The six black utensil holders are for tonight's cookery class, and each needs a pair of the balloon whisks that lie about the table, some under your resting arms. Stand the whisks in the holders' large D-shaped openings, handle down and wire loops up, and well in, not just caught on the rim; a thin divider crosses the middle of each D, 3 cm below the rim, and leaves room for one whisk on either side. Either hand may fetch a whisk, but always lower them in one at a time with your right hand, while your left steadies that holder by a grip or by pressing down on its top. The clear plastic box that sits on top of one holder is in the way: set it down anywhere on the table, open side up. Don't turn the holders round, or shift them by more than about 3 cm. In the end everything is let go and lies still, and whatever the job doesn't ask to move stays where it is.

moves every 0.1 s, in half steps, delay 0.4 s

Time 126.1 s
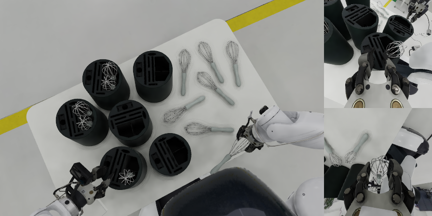C578 R577777278484598488573504431049e651673261 L458747250563546563576479438021e410666151

R450460499504466520490 L500508496
R448460498504466520490 L500508496
R448462498505468522490 L500508496
R446462497507468523490 L500508496
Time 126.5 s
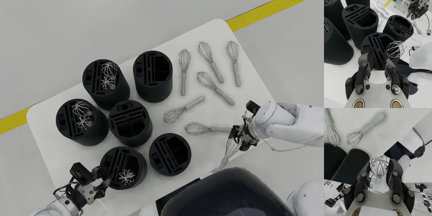C578 R567769277474595483586515452049e651673262 L458747250563546563576479438021e410666151

R449462496507468523490 L500508496
R447460495507468523490 L500508496
R449462496510470522490 L500508496
R446462497511470525490 L500508496
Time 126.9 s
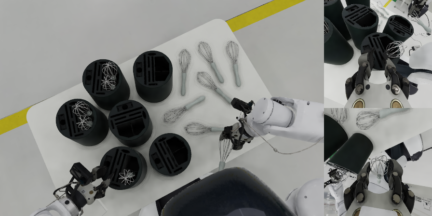C578 R557761276464591479592530474049e649673264 L458747250563546563576479438021e410666151

R446460493511470525490 L500508496
R449460496513470524490 L500508496
R450460494512470526490 L500508496
R449460492512472526490 L500508496
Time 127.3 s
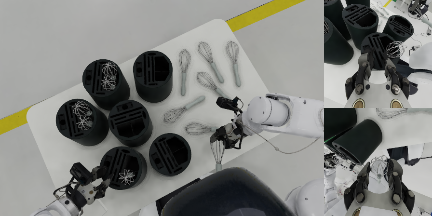C578 R546753274454585474588547497049e647673268 L458747250563546563576479438021e410666151

R450460494515474525490 L500508496
R449458492516474527490 L500508496
R450458490516474527490 L500508496
R450460490517474525490 L500508496
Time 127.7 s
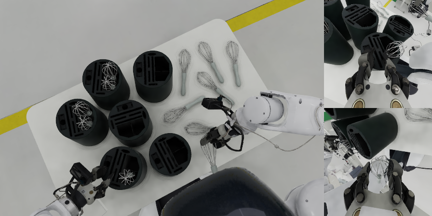C578 R535745273445578471577561519049e645674271 L458747250563546563576479438021e410666151

R450458490516474527490 L500508496
R450458490516476527490 L500508496
R451458491519478526490 L500508496
R450456490520478529490e481516518 L500508496
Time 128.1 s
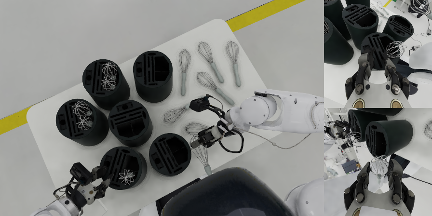C578 R525737271436570468558571540048e642674275 L458747250563546563576479438021e410666151

R450456490520480529490e479518517 L500508496
R450460488518480528490 L500508496
R449460487520480529490 L500508496
R448460489520482529490 L500508496
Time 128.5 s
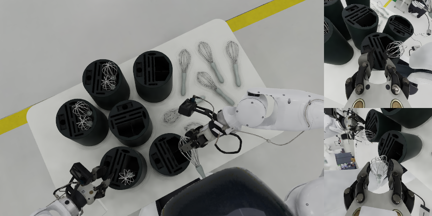C578 R515728269429561465535574558048e638675279 L458747250563546563576479438021e410666151

R450458488520484529490 L500508496
R450458488521484530490 L500508496
R450460488521484530490 L500508496
R450462488521486530490 L500508496
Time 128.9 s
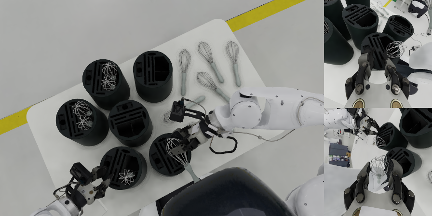C578 R505720266422550463511569571048e633678283 L458747250563546563576479438021e410666151

R450462488521488530490 L500508496
R451462486522488528490 L500508496
R451464486524488529490 L500508496
R451466486523488531490e463526514 L500508496
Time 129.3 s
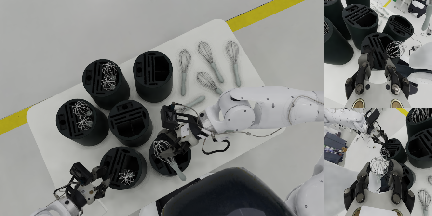C578 R495712264416539462489557582048e627679287 L458747250563546563576479438021e410666151

R453468487523490531490e463528514 L500508496
R451468486521492530490 L500508496
R456470486521494527490 L500508496
R459472488519494526490 L500508496
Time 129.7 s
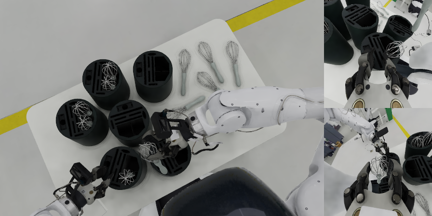C578 R486705262413528460472537589048e620682290 L458747250563546563576479438021e410666151

R471480491513496519490 L500508496
R481488493508498510490 L500508496
R486490496507498508490 L500508496
R486488498507500510490 L500508496
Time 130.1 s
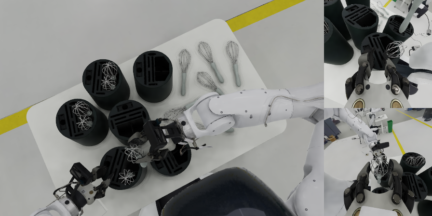C578 R477699260410516460462515591048e613686293 L458747250563546563576479438021e410666151

R490490498504500506490 L500508496
R496496498 L500508496
R497496501 L500508496
R497496501 L500508496
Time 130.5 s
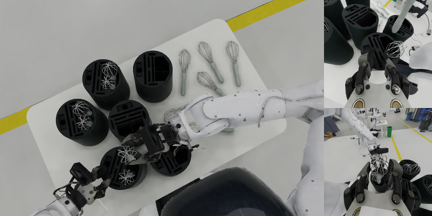C578 R474697259409512460460507592048e610687293 L458747250563546563576479438021e410666151

L500508496
L500508496
L500508496
L500508496
L500508496
L500508496
L500508496
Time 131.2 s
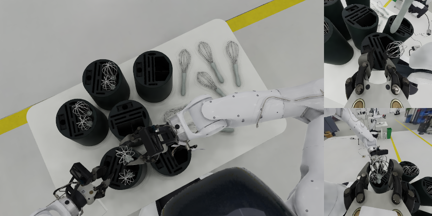C578 R474697258409512460460507592048e609688294 L458747250563546563576479438021e410666151

R500516500 L500508496
R499532497 L500508496
R501552494 L500508496
R500562491 L500508496
R500572491 L500508496
R501576489 L500508496
R502566492 L500508496
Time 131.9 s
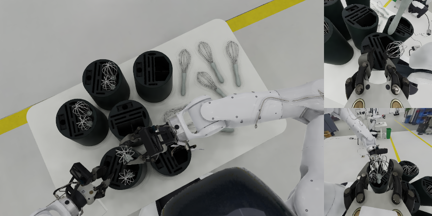C578 R473701259409511460461505592048e609690293 L458747250563546563576479438021e410666151

R500568491497498497490e495534487 L500508496
R500572491501498494490e493534486 L500508496
R500564491501500494490 L500508496
R501560489501500494490 L500508496
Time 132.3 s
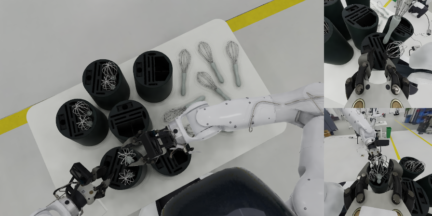C578 R473715258409511460461506592048e608695291 L458747250563546563576479438021e410666151

R501560489501500494490 L500508496
R500550491 L500508496
R499540493500500496490 L500508496
R501536494 L500508496
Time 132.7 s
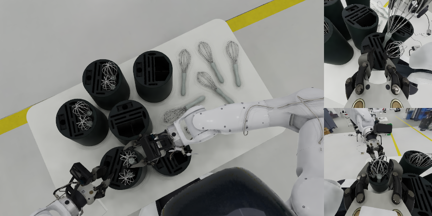C578 R473728257410515460461506592048e606700289 L458747250563546563576479438021e410666151

R501532494502500496490 L500508496
R500526496 L500508496
R500520496501498498490 L500508496
R502518496 L500508496
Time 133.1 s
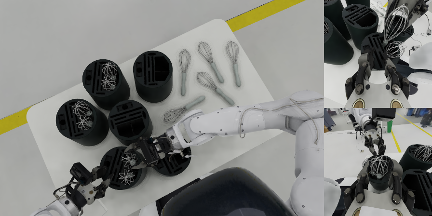C578 R473736256410518461461506592048e604703289 L458747250563546563576479438021e410666151

R501518494499498497490 L500508496
R501518494 L500508496
R501518494501500498490 L500508496
R503512495 L500508496
